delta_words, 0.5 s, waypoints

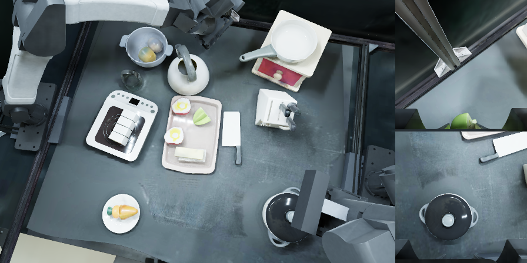R 254 537 -43, -25 96 10, 34 -1 94, 39. L 18 666 448, 36 79 49, 67 14 -72, 35. Camera 712, -1 97 24, 100 1 0

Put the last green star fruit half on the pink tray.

R near 1 tipaway 0 open 1 L right 4 up 120 near 51 ccw 3 tipright 1 close 5
